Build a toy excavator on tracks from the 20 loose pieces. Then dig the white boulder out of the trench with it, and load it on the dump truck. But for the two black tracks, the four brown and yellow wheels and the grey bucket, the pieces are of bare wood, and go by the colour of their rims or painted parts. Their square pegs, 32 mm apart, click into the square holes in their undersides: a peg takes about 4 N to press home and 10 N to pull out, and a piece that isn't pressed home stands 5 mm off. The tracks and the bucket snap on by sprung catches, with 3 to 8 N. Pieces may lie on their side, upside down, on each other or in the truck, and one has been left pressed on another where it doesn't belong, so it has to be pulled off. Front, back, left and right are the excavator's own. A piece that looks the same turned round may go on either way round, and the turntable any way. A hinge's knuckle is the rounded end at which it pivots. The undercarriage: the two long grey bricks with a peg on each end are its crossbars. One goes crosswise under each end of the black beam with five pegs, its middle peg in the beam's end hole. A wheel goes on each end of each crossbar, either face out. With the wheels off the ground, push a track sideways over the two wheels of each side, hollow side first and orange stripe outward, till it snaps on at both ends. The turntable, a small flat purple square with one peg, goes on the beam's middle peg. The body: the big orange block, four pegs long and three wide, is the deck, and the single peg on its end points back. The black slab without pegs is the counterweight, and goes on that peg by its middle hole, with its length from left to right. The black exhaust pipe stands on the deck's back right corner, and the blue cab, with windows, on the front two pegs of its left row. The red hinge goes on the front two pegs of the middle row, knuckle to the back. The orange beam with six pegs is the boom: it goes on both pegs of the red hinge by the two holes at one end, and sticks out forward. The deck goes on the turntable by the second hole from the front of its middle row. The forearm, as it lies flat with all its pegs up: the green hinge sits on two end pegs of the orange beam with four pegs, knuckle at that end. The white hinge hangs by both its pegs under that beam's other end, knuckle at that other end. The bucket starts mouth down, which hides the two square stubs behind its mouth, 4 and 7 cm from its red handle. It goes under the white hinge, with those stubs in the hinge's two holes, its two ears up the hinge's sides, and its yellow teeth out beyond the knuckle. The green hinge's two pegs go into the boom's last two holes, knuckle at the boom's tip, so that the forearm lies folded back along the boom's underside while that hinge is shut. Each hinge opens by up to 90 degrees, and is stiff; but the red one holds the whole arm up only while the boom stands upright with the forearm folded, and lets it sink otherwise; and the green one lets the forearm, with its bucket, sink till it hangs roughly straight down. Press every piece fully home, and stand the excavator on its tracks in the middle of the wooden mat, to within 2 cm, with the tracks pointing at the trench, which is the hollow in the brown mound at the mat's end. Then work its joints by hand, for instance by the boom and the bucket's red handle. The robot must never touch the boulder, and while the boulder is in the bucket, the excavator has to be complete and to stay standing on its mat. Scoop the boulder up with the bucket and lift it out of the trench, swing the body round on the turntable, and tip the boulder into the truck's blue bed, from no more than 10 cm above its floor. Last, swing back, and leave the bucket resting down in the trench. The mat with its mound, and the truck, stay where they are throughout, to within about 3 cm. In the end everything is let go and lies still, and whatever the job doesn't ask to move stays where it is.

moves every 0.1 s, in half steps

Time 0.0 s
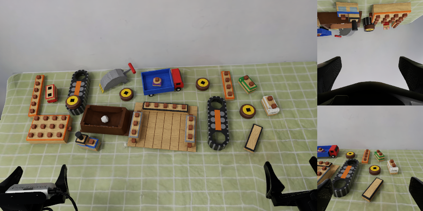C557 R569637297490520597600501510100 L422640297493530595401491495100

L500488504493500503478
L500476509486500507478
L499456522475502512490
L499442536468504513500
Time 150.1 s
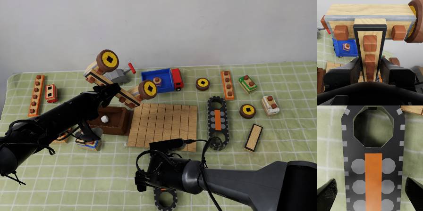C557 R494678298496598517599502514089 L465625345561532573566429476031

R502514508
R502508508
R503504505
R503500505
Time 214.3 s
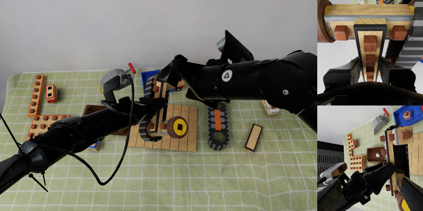C557 R503597328438562548571571500078 L495627333576536554441574534031

R498466589524496485500
R500482586520498482500
R505498586517498479500
R510510588515498475500
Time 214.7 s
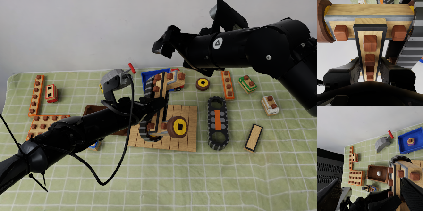C557 R503593343441559555575565510078 L495627333576536554441574533031

R513520589514498474500
R518530586511498473500
R522540585511498473500
R525544581509498472500
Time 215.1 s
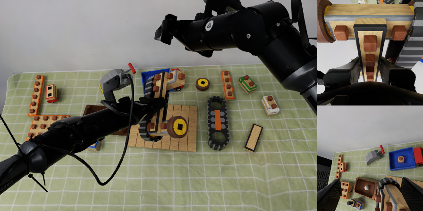C557 R504596357448562559583554516078 L495627333576535555441574534031

R527550578507498472500
R530552574505500473500
R531556572504500471500
R534562568503498472500
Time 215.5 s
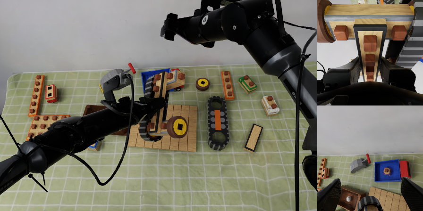C557 R508604370456566561589542519078 L495626333576535555441574534031

R536566563500498471500
R537568560498498472500
R538572553496498473500
R540576548496498473500
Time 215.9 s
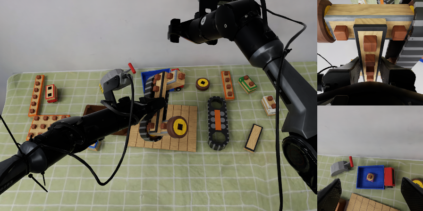C557 R513615380464571561593530520078 L495626333576535555441574534031

R540578543494498474500
R531554528496498482500
R530556521494498483500
R533564520492498482500
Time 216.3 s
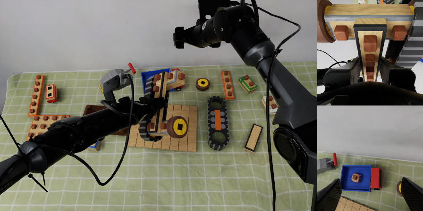C557 R517624384470575558595522521078 L495627333576535555441574534031

R538578524490498478500
R531562519492500482500
R531564510490498483500
R532568503487498482500
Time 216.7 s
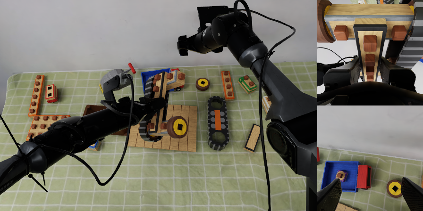C557 R521634387475579555596516522078 L495627333576536555441574534031

R537582503484498481500
R530568499486498484500
R532574492484498485500
R533582487482498484500
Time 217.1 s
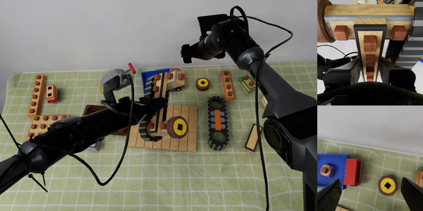C557 R525645388480584550597510523078 L495627333576536555441574534031

R535588486481498482500
R531572490484498485500
R528564489485498487500
R527554487485498487500
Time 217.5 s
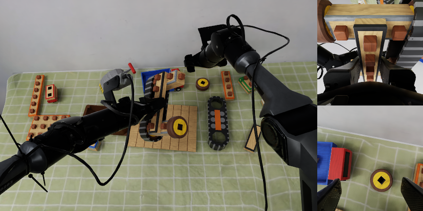C557 R529654387484589543597506524078 L495627333576536555441574534031

R525552484486500489500
R524548485486500489500
R522542485489500490500
R519536489489500492500
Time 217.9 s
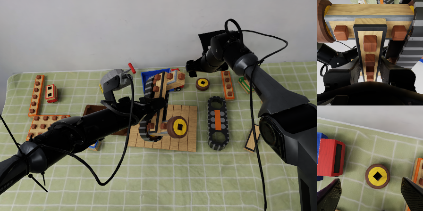C557 R531660385487591539597504524078 L495627333576536555441574534031

R519532489489500492500
R519532489489500492500
R517530490492500493500
R517526490492500493500
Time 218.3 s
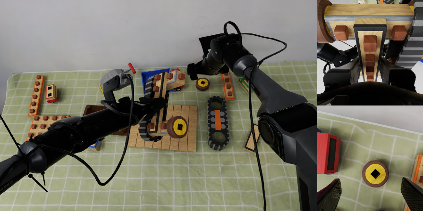C557 R532663384488592537597503524078 L495627333576536555441574534031

R515522491493500494500
R514518491495500494500
R512516492495500494500
R510514493496500495500
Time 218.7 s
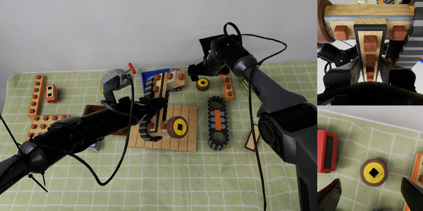C557 R533664384489593536597502525078 L495627333576536555441574534031

R510512493496500495500
R508512494496500495500
R508512494
R506510495
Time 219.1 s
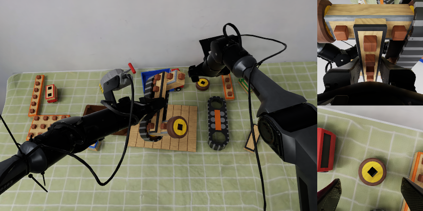C557 R533665384490593535597501525078 L495627333576536555441574534031

R505506496
hold
hold
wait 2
R498512505
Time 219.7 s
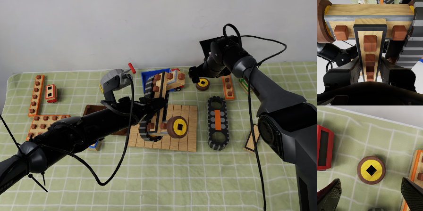C557 R534666383491593534597500525078 L495627333576536555441574534031

R497524508
R498536514
R498538519
R498532523
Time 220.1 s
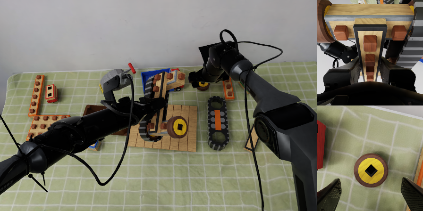C557 R534673383492595531597500525078 L495627333576536555441574534031

R495514522505498502500
R493506523508498503500
R492502521508498503500
R492504521508500503500
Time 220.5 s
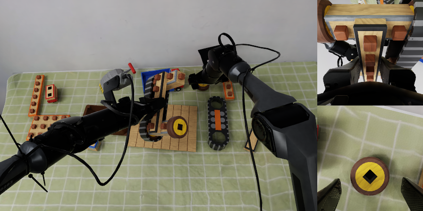C557 R534677384492595531597500525078 L495627333576536555441574534031

R492506521506500504500
R491502519506500504500
R491500519506500504500
R491500519508500503500
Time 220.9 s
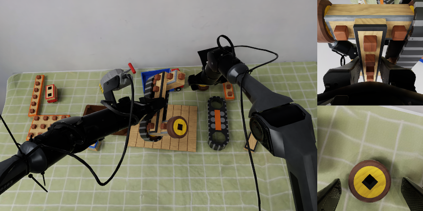C557 R534679385492595531597500525078 L495627333576536555441574534031

R491500519508500503500
R492496517506500504500
R492492515506500504500
R492490515506500504500
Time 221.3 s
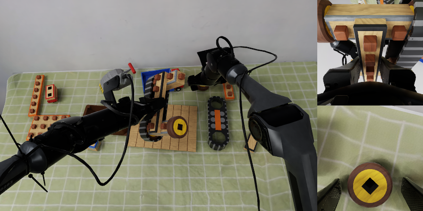C557 R534680386492595531597500525078 L495627333576536555441574534031

R493488512506500504500
R493488512505500502500
R493490512505500502500
R493492510
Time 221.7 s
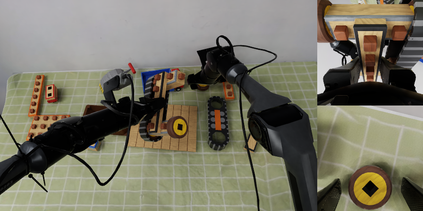C557 R534680387491594533597500525078 L495627333576536555441574534031

R495496504
R496498502
R496498502
hold
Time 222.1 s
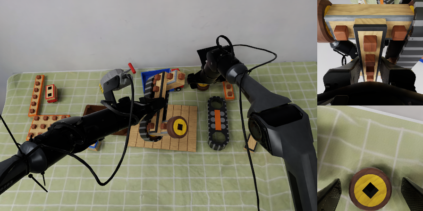C557 R534679388491594533597500525078 L495627333576536555441574534031

hold
R498498501500498500460
R500500500500498500460
R500500500500500500476
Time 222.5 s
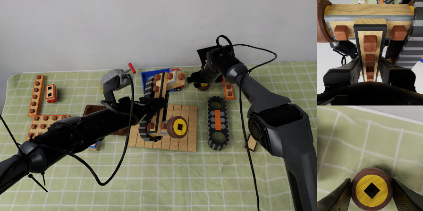C557 R534679388491594534597500525051 L495627333576536555441574534031

R499500498500500500488
R499500498500500500488
R500500500500500500488
R500484500
R500466500
R495436494502498504490
R490412487502494508490
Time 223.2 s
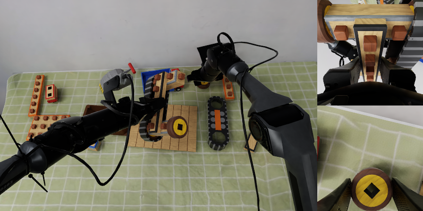C557 R533675388490594534597501525051 L495627333576536555441574534031

R479386479504490514490
R471372471508486516490
R468366464508482518490
R469370457508482518490
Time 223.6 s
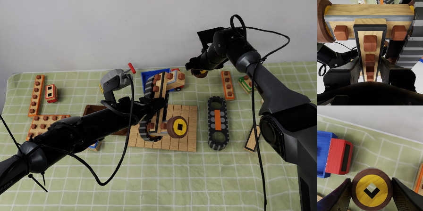C557 R528655385479590538594508533051 L495627333576536555441574534031

R470378450508480518490
R473382446508480518490
R472386440508478518490
R471386434511476519490
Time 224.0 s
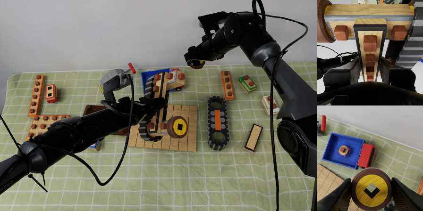C557 R522635378465584541588516544051 L495627333576536555441574534031

R471392428514474520490
R471394423516472521490
R472398420520472524490
R471400419524474524490
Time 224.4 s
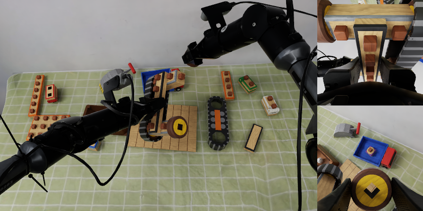C557 R517619365449576541578522558051 L495627333576536555441574534031

R478418420527478525490
R483432422527484525490
R489450439523488520490
R499462445523494516490
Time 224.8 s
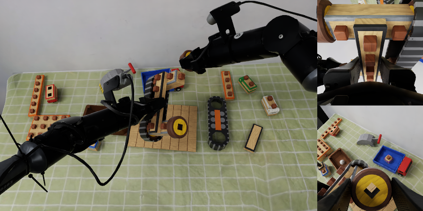C557 R514609353437564543570523568051 L495627333576536555441574534031

R507470448522498514490
R509476449522500514490
R507478464517500512490
R506488471515502508490
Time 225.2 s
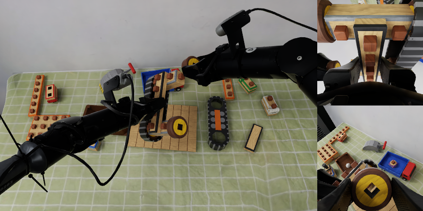C557 R515606345432554549567520571051 L495627333576536555441574534031

R506496475512504507490
R505500478512504507490
R501498484509502505490
R497498493506500504490
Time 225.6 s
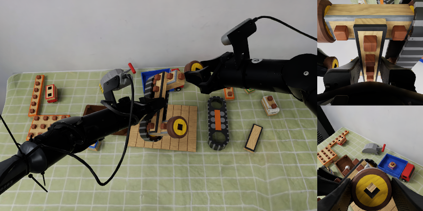C557 R516607342431550553568519571051 L495627333576536555441574534031

R493502499
R491506500
R489510501
R490510502
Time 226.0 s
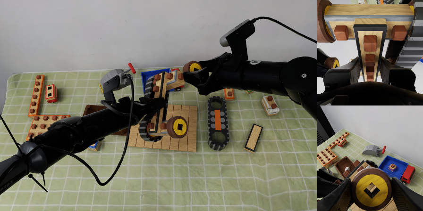C557 R515607342431548554568518571051 L495627333576536555441574534031

R494508501
R496508500
R497508499
R497508499
R497508499
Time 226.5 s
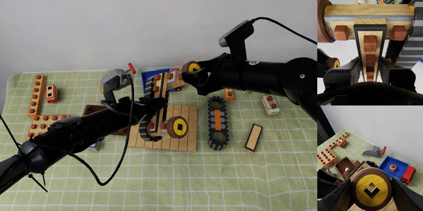C557 R514608342431548554568518571051 L495627333576536555441574534031

R498506501
R498504501
hold
hold
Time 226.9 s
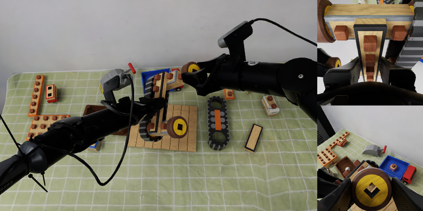C557 R514608342431548554568518571051 L495627333576536555441574534031

hold
R495504503498498501490
R492508506496498502490
R490510507495496503490
R487506506
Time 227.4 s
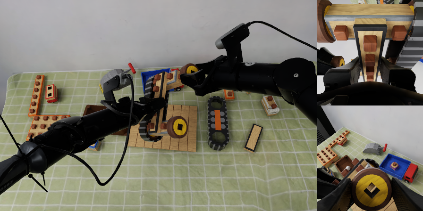C557 R513611344430549552568520571051 L495627333576536555441574534031

R487502506
R486502504
R490498502
R495492503
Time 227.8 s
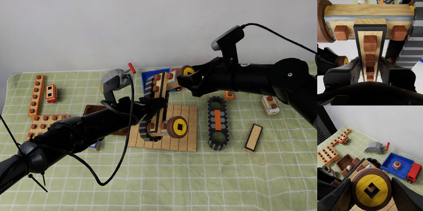C557 R512613344429549551566522572051 L495627333576536555441574534031

R497490504
R499490503
R499490503
R499490503
R499492503
R499494503
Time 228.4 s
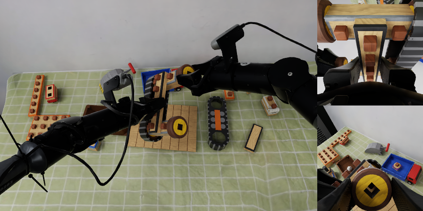C557 R511612344429549551566521572051 L495627333576536555441574534031

hold
hold
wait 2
R498504501
R495508503
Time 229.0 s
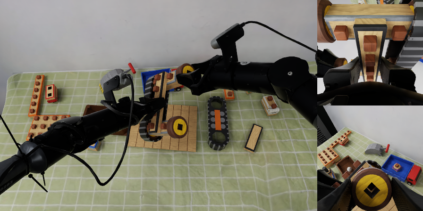C557 R511611344429549551566521572051 L495627333576536555441574534031

R495510503
R495510503
R495510503
R494512501
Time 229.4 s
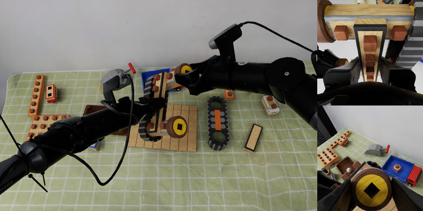C557 R510612345429548551566521572051 L495627334575536555441573533031

R496510500
R499510498 L504498498
R499510498 L504496498
R499510498 L504496498
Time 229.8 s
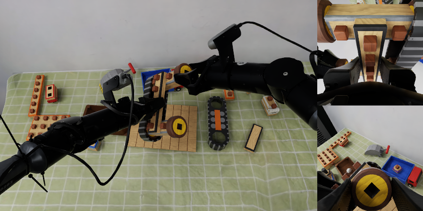C557 R510612345429548552566521572051 L495627334575536555441573533031

R499510498 L504498498
R499510498 L504498498
R501508497 L504498498
R501508497 L504496498
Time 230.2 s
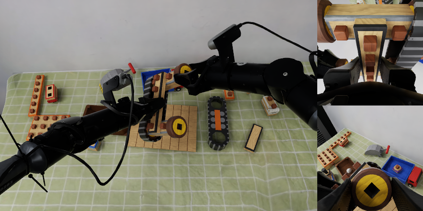C557 R510612345429548552566521572051 L494627334575536555441574533031

R501508497 L504496498
R499506498 L504496498
R499506498 L504496498
R500504500 L504496498
R500504500 L504496498
R500504500 L504496498
R500504500 L504496498
L502496499
L502496499
L502498499
L502496499
L502496499
R498510501497496499490 L507492497501504497490
R496516502496494500490 L510490493502506495490
R496516500496494500490 L518474487505510491490
R493512499 L525460482510514489490
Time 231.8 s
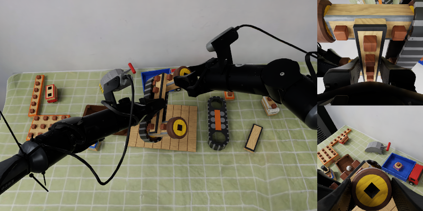C557 R510615345429549550565522572051 L495628333576536554441574533031

R493504499 L525460484510512489490
R496508500 L526454481512514488490
R496512500497498499490 L529450478512516488490
R496514500 L531448477515518489490
